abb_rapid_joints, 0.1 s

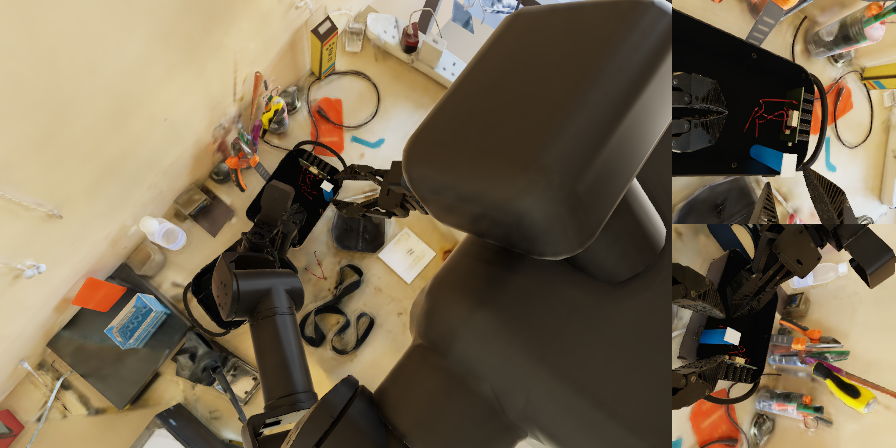R joints 28 -16 28 -92 -1 -8 -6, 285 -51 85, 79 39 -47, 44 -90 -1, 45. L joints -3 22 -36 -86 -16 23 -41, 334 26 25, 18 -59 -79, -96 -29 0, 0. Camera 104 162 1063, 13 -16 -98, -76 -64 0
T_ROB_R: MoveAbsJ [28.5,-15.6,27.8,-91.9,-0.6,-7.5,-5.7], vmax, fine, tool0;
T_ROB_R: g_MoveTo 44.7;
T_ROB_L: MoveAbsJ [-3.3,21.8,-36.1,-86.1,-16.4,23.5,-41.4], vmax, fine, tool0;
T_ROB_L: g_MoveTo 0.0;

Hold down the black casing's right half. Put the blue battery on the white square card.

T_ROB_R: MoveAbsJ [26.3,-16.9,29.8,-90.6,-1.7,-7.7,-6.8], vmax, fine, tool0;
T_ROB_R: g_MoveTo 43.7;
T_ROB_L: MoveAbsJ [-3.4,21.7,-36.2,-85.7,-16.4,23.1,-41.2], vmax, fine, tool0;
